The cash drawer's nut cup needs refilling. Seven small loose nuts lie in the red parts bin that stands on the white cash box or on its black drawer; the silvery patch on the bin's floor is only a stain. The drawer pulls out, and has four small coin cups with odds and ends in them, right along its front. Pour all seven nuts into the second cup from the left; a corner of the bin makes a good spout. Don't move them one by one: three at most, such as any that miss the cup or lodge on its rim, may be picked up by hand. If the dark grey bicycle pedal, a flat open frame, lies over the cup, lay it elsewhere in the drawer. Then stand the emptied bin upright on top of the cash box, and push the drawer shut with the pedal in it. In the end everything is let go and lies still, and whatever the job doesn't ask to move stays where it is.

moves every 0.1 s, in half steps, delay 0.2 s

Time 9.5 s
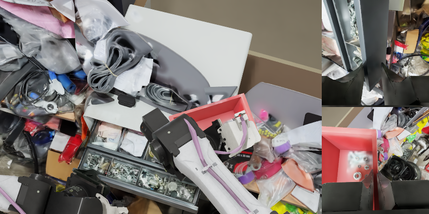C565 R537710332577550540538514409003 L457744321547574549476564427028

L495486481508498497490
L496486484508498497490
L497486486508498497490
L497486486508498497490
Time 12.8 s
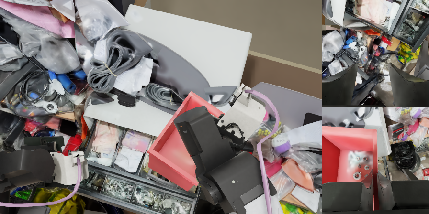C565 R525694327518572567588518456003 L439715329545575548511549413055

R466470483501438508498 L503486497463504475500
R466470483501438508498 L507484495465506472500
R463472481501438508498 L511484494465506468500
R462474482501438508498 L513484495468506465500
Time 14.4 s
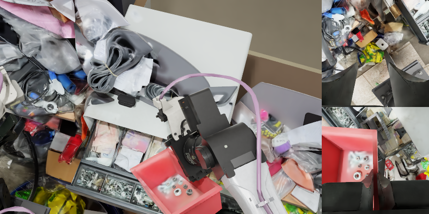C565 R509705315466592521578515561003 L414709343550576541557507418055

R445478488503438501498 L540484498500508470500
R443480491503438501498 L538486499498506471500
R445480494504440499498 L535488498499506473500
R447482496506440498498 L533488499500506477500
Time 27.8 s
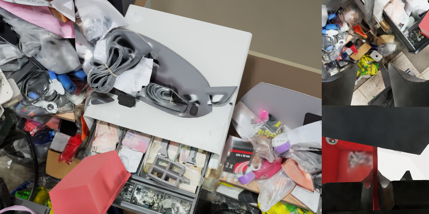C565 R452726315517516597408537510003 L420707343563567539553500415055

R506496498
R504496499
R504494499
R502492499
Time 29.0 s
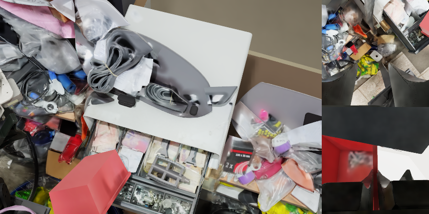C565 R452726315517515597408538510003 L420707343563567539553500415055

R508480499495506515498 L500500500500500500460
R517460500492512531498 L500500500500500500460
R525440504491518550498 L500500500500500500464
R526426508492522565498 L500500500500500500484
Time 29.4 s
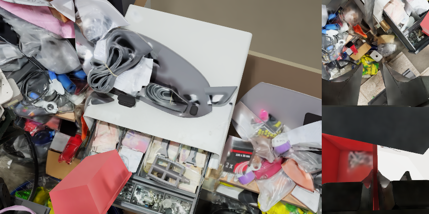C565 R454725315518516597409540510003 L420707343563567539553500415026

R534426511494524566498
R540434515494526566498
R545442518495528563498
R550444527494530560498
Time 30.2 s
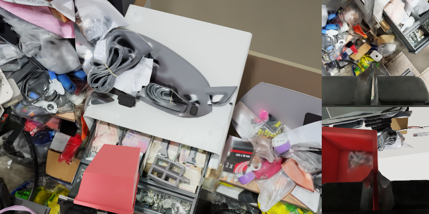C565 R465703317523531592405487528003 L420707343563567539553500415000

R554458532498528552498
R552460532498526552498
R549464531498526554498
R548466532498526554498
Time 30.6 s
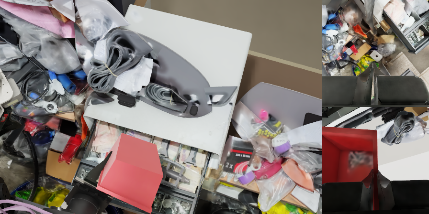C565 R473694321526537589416462540003 L420707343563567539553500415000

R546470532498526552498
R542472534498524552498
R542474534498524552498
R540476534498522554498
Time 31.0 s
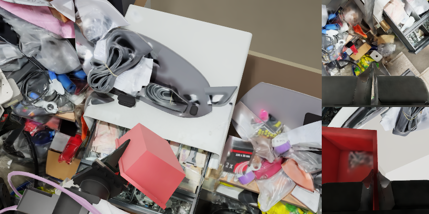C565 R482688325526543586435442549003 L420707343563567539553500415000

R540476534500522553498
R540478534499522551498
R538482533497520550498
R534484535498520552498
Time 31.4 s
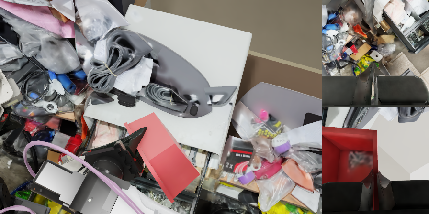C565 R490683330524548584460426554003 L420707343563567539553500415000

R530484536498518554498
R531482538499518556498
R529482538497518556498
R527484539497518556498
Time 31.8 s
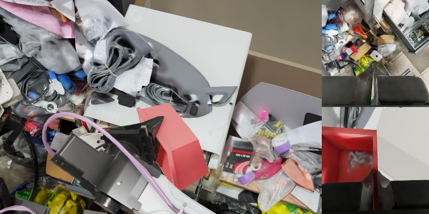C565 R497679335521552583486418555003 L420707343563567539553500415000

R523486541498518558498
R522488543498516560498
R520486544497516563498
R518484544497516563498
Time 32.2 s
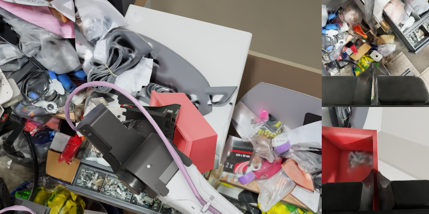C565 R505676340518555581513417554003 L420707343563567539553500415000

R515484548498516565498
R512486551499514566498
R511488554499514566498
R507492555499514566498
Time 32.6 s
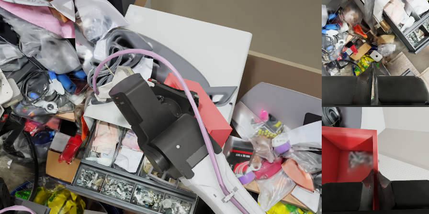C565 R513674347515559579540423550003 L420707343563567539553500415000

R505496560499512566498
R500502566497512567498
R499508573497512567498 L519512489498502501500
R494514579495512568498 L541524479496504501500
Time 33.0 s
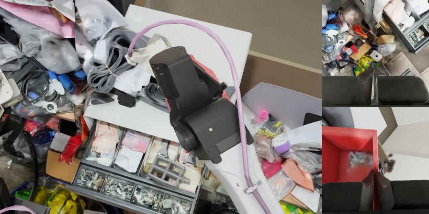C565 R522671353510560579565436540003 L420707343563567539553500415000

R494518583495512568498 L552532466494502502500
R495516585497512569498 L548534461488494502500
R497516586500512570498 L540534462484488502500
R498516590504512571498 L536534466484486504500
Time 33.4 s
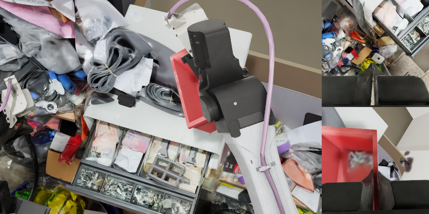C565 R529672362507562578584454529003 L428710339566566536545503411000

R498516594508514569498 L533532469486484503500
R498518594507514568498 L530530472491484503500
R486514573505506556498 L514522486492480503500
R487514577509504554498 L513518489494480502500
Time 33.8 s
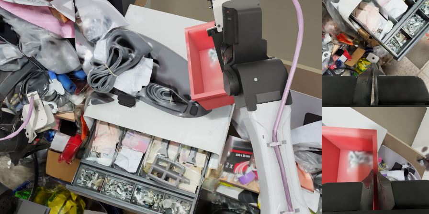C565 R537674374504561579596475514003 L437714332568568529540499408000

R490512584515506552498 L521516486496484501500
R493512581514506550498 L522514484498488501500
R499532579510508545498 L518516485498486501500
R499544585510510545498 L520516484498486501500
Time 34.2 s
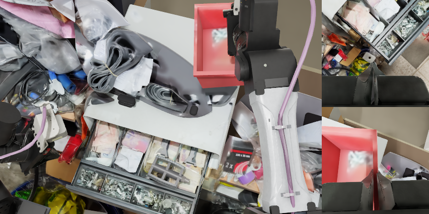C565 R541675384503556583599490503003 L441718327567569527541497409000

R501552591512512545498 L524516483498486501500
R502574587506512540498 L525514482500486500500
R503588584505512537498 L525516482500486500500
R503592580504512535498 L527520480498486501500
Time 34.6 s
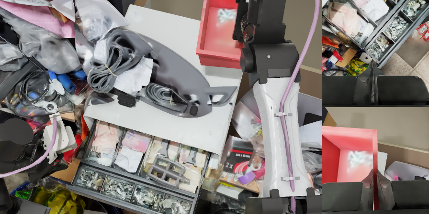C565 R544677395506547588600503492003 L446720322568569525539495408000

R501574561502508529498 L518516491500484500500
R495578544501504525498 L525518480500484500500
R487584534503500525498 L536520466501486497500
R482574528502496523498 L532520471502486499500
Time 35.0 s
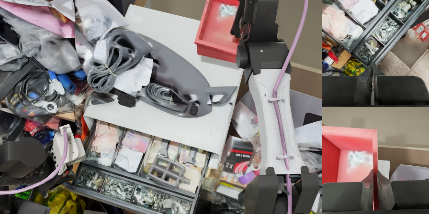C565 R547688404512545588598510482003 L451722316569569524538493408000

R481564518499494522498 L528524473502482499500
R480544520505492519498 L535522466504482494500
R478534521507490519498 L535522462504484492500
R478550510493490517498 L530534466506480494500
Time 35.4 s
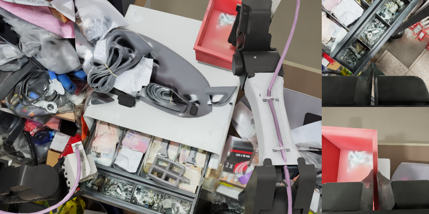C565 R548700405515546588597511478003 L457726307570568522537492407000

R477562502485490516498 L530542466509476490500
R479570501483490517498 L529546468511474490500
R479564507486488516498 L519532487510476492500
R477568508485488516498 L510528509511474490500
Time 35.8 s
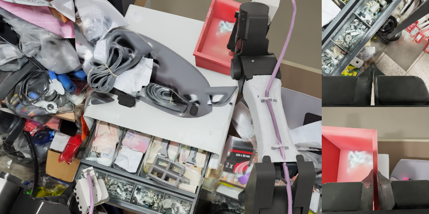C565 R548706404516550585597510476003 L463732297571567523537493408000

R477570506485488516498 L509526518512476487500
R478578504480488516498 L504532522514478491500
R477586502478488516498 L502530523515480495500
R478590499478488514498 L503520520512484493500
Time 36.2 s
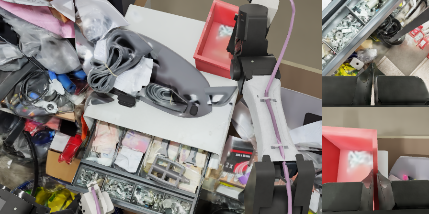C565 R549708403516552584597509476003 L465739295569565532545496411000

R478594499475486513498 L504514516511486494500
R478598497474486511498 L501512515511488494500
R478600497474486511498 L500512513511488494500
R480606497472486512498 L501512515511490494500
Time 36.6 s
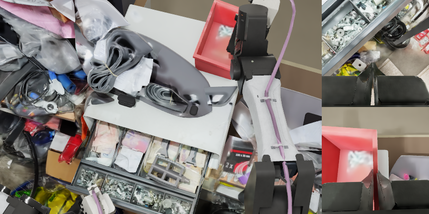C565 R548708403516552584596511475003 L465744297568563538549499413000

R481610494470486511498 L503512514511490494500
R479610495470486511498 L500506513509492495500
R479608495472484510498 L500500511507492495500
R482608496472486510498 L502496510506494494500
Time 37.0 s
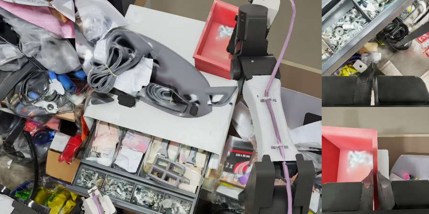C565 R548708403516553583596511474003 L466747297567562541551500414000

R482608496472486510498 L501496508506494494500
R479608495472484510498 L501496508507494495500
R480608497472484510498 L501494508507494495500
R480606497472486510498 L501496508505496496500
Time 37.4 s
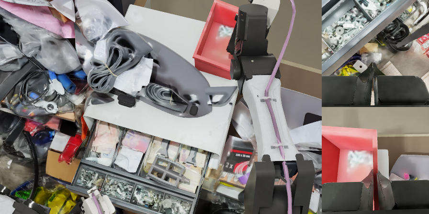C565 R548708403516553583596511474003 L466747297568561541552500415000

R482606496474486510498 L500496506
R482604496476486509498 L499498504
R482606496476486509498
R482606496476486509498
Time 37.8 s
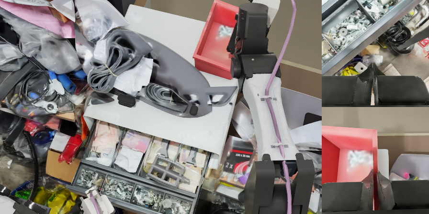C565 R548708403516554583596511475003 L466747298568559544554502416000

R482606496476486509498
R482606496476486509498
R486578497481490507538 L506498517501496497500
R490552497487494505538 L512496534502494495500
R496514506499498503525 L515494558507488495500
R502478510509502501500 L512494574514486497500
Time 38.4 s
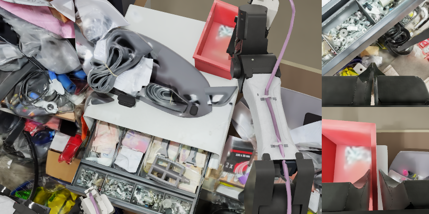C565 R548711401515558580596509475027 L466746299569557545555500416000

R503462508509502501500 L513492583516486498500
R500446506510500503500 L512490591518482498500
R495436508510498505500 L507486591521480499500
R490406512515496507500 L509486595523480498500
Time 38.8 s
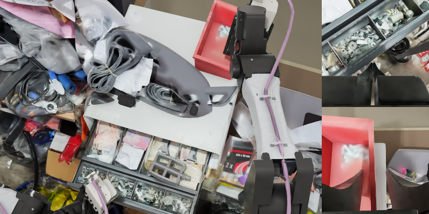C565 R549712400518559579596507473039 L470746308569553549560496420000

R486382514518494508500 L513488600521480499500
R485386516520494508500 L510492592519482500500
R479398495520494508500 L509492590518482502500
R476418468516494509500 L510494588518484502500
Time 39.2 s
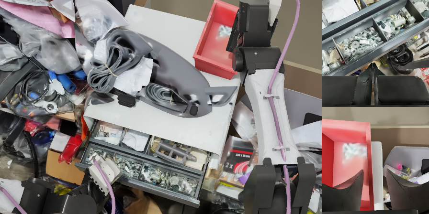C565 R550703398519560577596505472039 L474744320567546558567496426000

R478428461516494509500 L509496578514486503500
R472432446514494510500 L506496568512488504500
R466448440510494509500 L507496555510492505500
R463462443507494508500 L508496550510494503500
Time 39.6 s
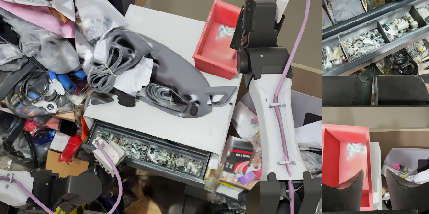C565 R551694392520558579596506471039 L477743331564541565572497431000

R467470467508494510500 L505496538508494504500
R473478491509494512500 L506494540506494504500
R477486502509494512500 L510490545505496502500
R476490504507494512500 L513486553505494502500
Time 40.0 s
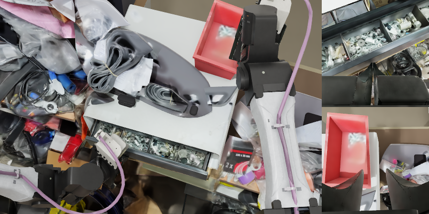C565 R549689383521557580596505472039 L478743336563539567573499432000

R477486506509494512500 L514482550507494502500
R477480508510494511500 L516478545506494500500
R477480506509494512500 L515478537506494498500
R480486503505494509500 L515478537506494498500
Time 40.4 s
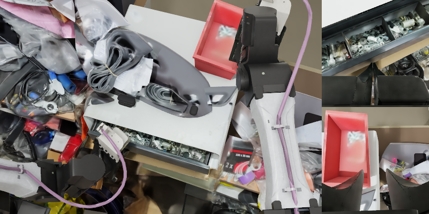C565 R549690383520557579596505472039 L478744340562540567574500432000

R486492503504496505500 L514476538508494497500
R492494503 L516474543508494497500
R499496503 L515470548507492495500
L516468550509488495500
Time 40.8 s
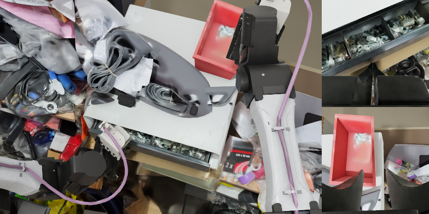C565 R546688384517556581596510474039 L479744341563541566572500431000

L514466550511486494500
L512464551511484494500
L510460552510484492500
L510460552510484492500
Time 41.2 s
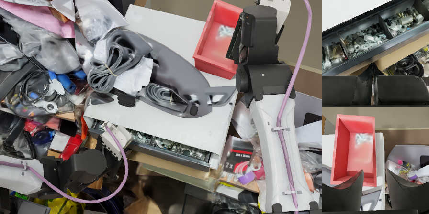C565 R546688384516555582596510474039 L479745341564542564570500429000

L510460552510484492500
L510460552511482494500
L510460552512482493500
L510460552512482493500
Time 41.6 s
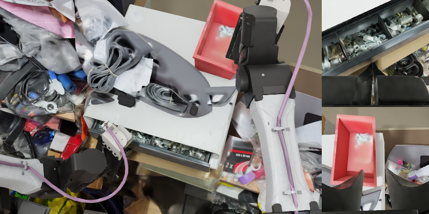C565 R546688384516555582596510474039 L479745341565542563570499429000

L503470525509486495540
L494480496505492496540
L486488486504492499527
L467488480501494504500
L462494459495506510500
